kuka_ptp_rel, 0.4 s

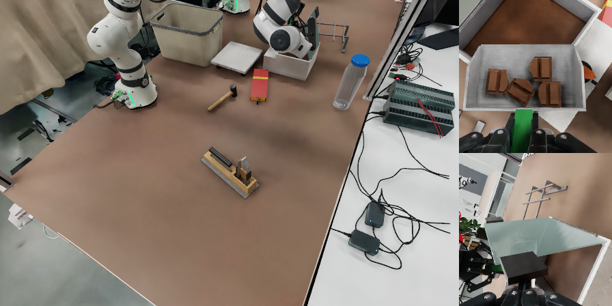R joints 7 34 22 -98 73 130 -52, 595 -49 242, -5 90 -42, 38 -38 -84, 0. L joints -46 8 11 -133 -16 156 30, 481 184 176, 17 -23 -96, -78 -62 1, 19. Camera 862 -1147 851, -31 50 -81, 88 48 -3

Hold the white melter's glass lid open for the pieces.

R: PTP_REL {A1 0.07, A2 0.23, A3 -0.10, A4 0.46, A5 -0.26, A6 -0.27, A7 0.86}
L: PTP_REL {A1 -1.56, A2 6.73, A3 1.54, A4 14.18, A5 5.50, A6 -17.56, A7 -6.26}
L: GRIP(0.2)
